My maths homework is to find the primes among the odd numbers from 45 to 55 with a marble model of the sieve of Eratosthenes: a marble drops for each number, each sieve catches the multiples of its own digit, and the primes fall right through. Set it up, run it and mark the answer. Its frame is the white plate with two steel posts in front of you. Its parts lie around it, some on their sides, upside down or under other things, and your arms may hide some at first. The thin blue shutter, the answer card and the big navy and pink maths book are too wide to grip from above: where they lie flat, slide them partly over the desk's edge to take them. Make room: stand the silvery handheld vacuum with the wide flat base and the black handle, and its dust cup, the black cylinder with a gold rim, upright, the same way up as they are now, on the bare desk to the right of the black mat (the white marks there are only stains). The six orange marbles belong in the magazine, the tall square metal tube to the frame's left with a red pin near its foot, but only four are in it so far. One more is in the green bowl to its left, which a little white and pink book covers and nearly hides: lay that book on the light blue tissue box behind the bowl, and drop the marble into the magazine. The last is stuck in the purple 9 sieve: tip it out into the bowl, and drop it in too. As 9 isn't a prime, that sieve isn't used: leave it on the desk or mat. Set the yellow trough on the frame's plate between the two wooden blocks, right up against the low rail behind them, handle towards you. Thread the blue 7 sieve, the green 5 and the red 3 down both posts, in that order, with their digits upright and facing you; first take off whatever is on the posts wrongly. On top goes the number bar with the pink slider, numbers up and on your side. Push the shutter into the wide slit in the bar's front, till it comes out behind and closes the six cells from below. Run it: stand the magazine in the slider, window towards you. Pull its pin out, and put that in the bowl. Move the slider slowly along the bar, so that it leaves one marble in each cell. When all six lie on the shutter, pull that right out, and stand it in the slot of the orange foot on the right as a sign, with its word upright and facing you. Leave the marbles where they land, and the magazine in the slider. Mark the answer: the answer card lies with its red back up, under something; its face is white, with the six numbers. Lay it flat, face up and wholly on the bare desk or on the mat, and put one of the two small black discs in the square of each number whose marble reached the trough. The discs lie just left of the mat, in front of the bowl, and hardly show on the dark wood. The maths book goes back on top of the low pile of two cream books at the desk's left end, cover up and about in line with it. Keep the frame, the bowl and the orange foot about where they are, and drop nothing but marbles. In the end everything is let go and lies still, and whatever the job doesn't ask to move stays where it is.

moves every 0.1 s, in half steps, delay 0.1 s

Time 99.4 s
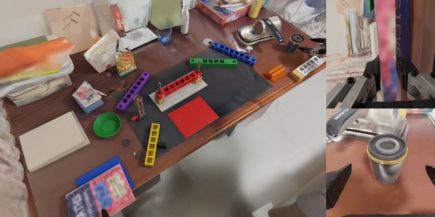C559 R671686456447542573581499559100e699621319 L447691269448520583512598484020e471592175

L457452554505502504482
L447460559505502504490
L461466539505500504490
L463468541505500504490
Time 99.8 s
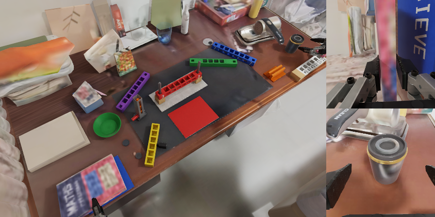C559 R671686456447542573581499559100e699621319 L439685277448520583511598484020e473588175

L455476549e494506504
L442466561504500506490e492512503
L463474541504502506490
L463478539
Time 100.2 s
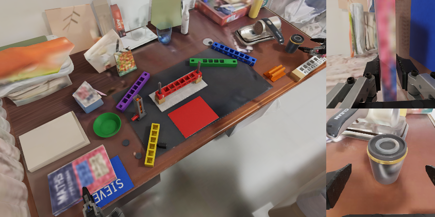C559 R671686456447542573581499559100e699621319 L431683285448519583511598484020e472590175

L453482548
L443472559
L460472542505500504490
L461476541
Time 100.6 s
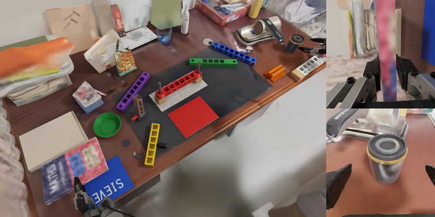C559 R671686456447542573581499559100e699621319 L423682293448519583511598484020e470596174

L453482550
L439474558505498504490
L457470539505498504490
L457472539505500504490e493542497
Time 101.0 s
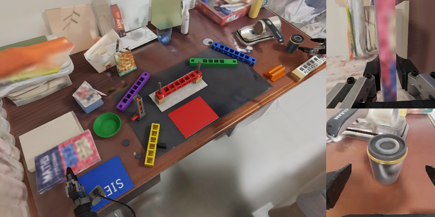C559 R671686456447542573581499559100e699621319 L415682301448520583511598484020e468606172

L451480550
L438476555505498504490
L454472536507496505490
L452468535507496503490
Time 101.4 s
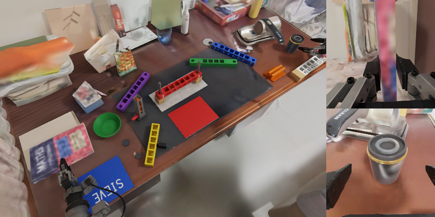C559 R671686456447542573581499559100e699621319 L407683309448520583510598482020e468622170

L446472550505500504490
L435468556507498503490
L449462536509496504490
L455474532507496503490
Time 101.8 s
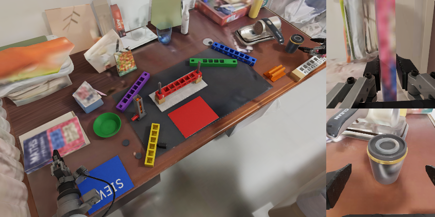C559 R671686456447542573581499559100e699621319 L398683317448519583509598483020e469644172

L458490535
L458492535
L461482528
L470482521
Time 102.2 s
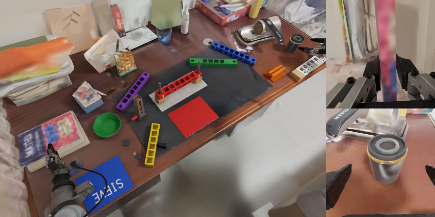C559 R671686456447542573581499559100e699621319 L392685323448519583509598484020e470653179

L482490512
L492496505
L495498502
L495494502
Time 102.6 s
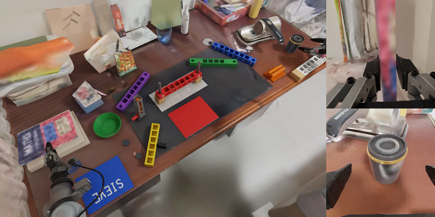C559 R671686456447542573581499559100e699621319 L390687325447519583509598484020e470656182

L495496502
L495496502e505514504
L495496502
L493490502
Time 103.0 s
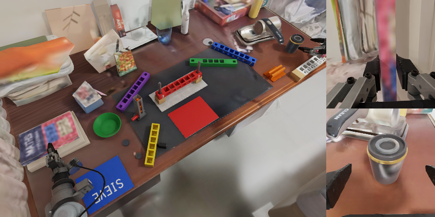C559 R671686456447542573581499559100e699621319 L390689325447518583509598484020e470658183

L494488500
L496486500
L496486500
L496486500
L496486500
L496486500
L496488500
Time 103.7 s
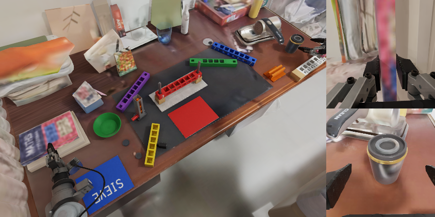C559 R671686456447542573581499559100e699621319 L389690325447518583509598485020e471659183

L497488501
L497490501
L497490501
L499490502
L497490501
L497490501
L497490501
L497490501
L497490501
L500492500
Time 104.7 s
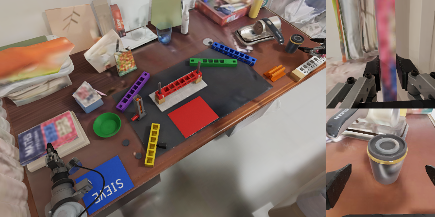C559 R671686456447542573581499559100e699621319 L389689325447517583509598485020e471659183

L500496500
hold
hold
hold
R489472496496500499475 L502492501500500500528
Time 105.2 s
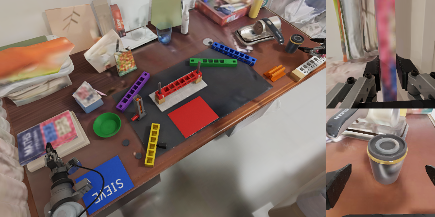C559 R671686456447542573581499559100e700621318 L389688325447517583508599485020e471658183

R479444492494500498475 L502486501498500499528
R471418493496500499481 L500484500497500497523
R477444493498500499495 L500492500497500497507
R465450491498500499500 L500500500490500494500
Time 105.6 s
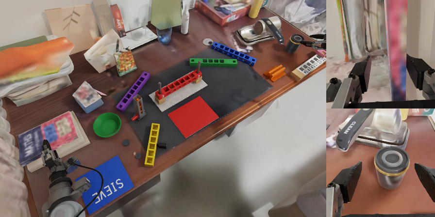C559 R668677455448547572581499559075e703617314 L389685326447518583509598485045e470657183

R458456481495500496500 L502508501481500488500
R443438482496498499500 L501504503479502488500
R456454487 L501504503487502490500
R455460484498498499500 L501508503487500490500
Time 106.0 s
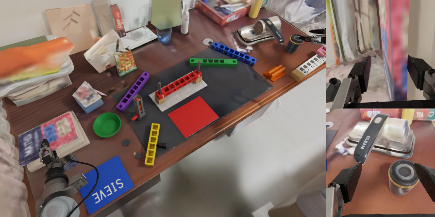C559 R661668452450550570581500558075e707614310 L389685326449530580515595474046e468654184

R450468479494500498500 L500516500481500488500
R432454476496498499500 L499510502479500488500
R449466482 L499506502487500490500
R451472483498498499500 L501506496488500491500
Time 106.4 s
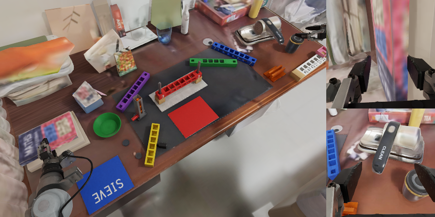C559 R651661449451553569581500558075e708613308 L388686326452543576522590463046e467652187

R446476479 L505514491485500490500
R427466474498498499500 L506510490485500490500
R446476479 L505508493490500494500
R448480480496498499500 L510508487494500498500
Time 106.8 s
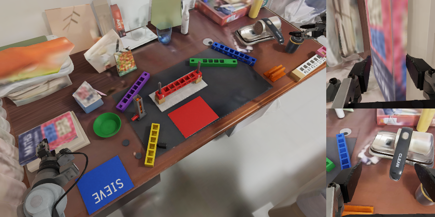C559 R641657445452555568581500558075e708612308 L389686325454552572527586456046e466651189

R440482477 L515508478
R421474471499498497500 L519506473
R444484478 L514506482
R444486478496498499500 L514508480
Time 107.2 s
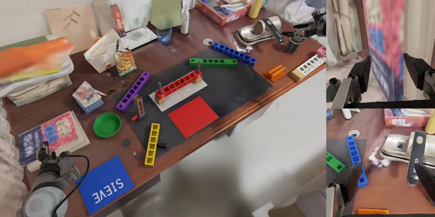C559 R630654441453558567582500558075e707610308 L391685321454553572527585455046e466648186

R440486477e486472509 L518510475
R421478471497498497500e482466512 L522514472
R449488478 L519516479
R450494479 L511518489
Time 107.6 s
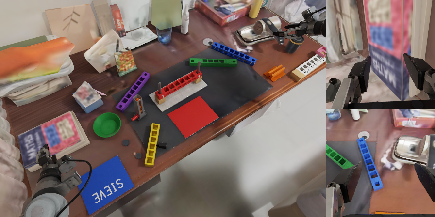C559 R619651437454560565582500557075e705606311 L393683318454552572527585456046e466644181

R442494478496500499500 L507518494
R422492470e472462517 L506518496
R444494478499498497500e479462511 L506518496
R455500478498498495500 L504518495
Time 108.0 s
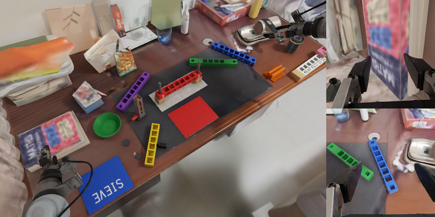C559 R607649432454562564582501558075e701601313 L394683317454552572527585455046e466643180

R445498476 L504516495
R426494469497498497500 L503514497
R447496477e470462512 L503514497
R448500480496498499500e466458510 L503514497
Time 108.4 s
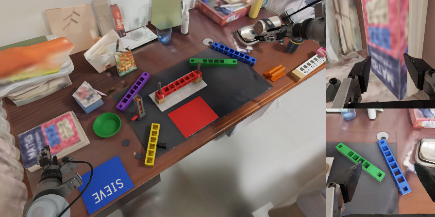C559 R596649428455564563582500558075e696596316 L394684317454552572527585455046e466643180

R446502479497502497500 L503514497
R431502473497500497500 L503514497
R449502478 L501510498
R450504479497498497500 L501506498
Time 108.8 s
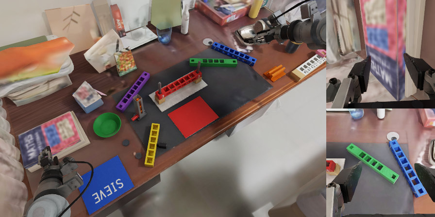C559 R585649424457566562582500557075e689588319 L394685317454553572527585454046e466643180

R442506478e453460512
R425502471497498497500e441454514
R456504481
R453504482499500497500
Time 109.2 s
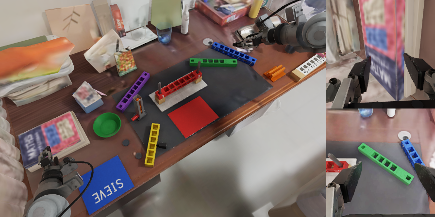C559 R573649419458568560582500558075e680583321 L394685317455553571527585454046e466644180

R444510478496502499500
R427510472494498498500
R451508483e455476506
R455508484499500497500e451476505
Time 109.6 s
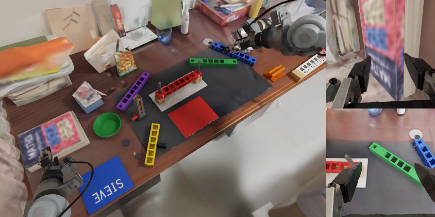C559 R562651414458570558582501558075e671579324 L394685317455553571528585454046e466644180

R449510482498502495500
R430512475
R451508483
R455514483496500499500
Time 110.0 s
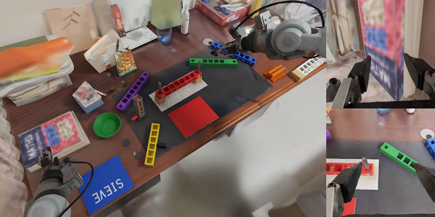C559 R551653410460572557582500557075e660576325 L394685317455553571528585454046e466644180

R445518481494502498500
R430520475495500496500
R453514484
R456518485498500499500
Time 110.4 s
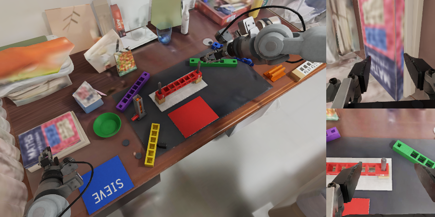C559 R540656406462574555582500557075e650575327 L394685317455553571528585454046e466644180

R448524484496502499500
R433532474495500496500e445528521
R455518484e467532519
R458528486494500498500
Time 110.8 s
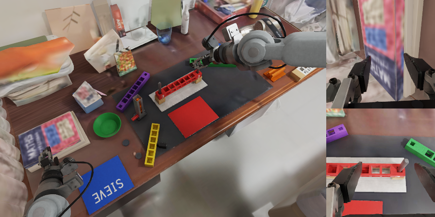C559 R530661402464576554582499557075e641578330 L394685317455553571528585454046e466644180

R452538486494500498500
R444546478493500497500
R465534486e469540518
R476528495497502497500e484546519
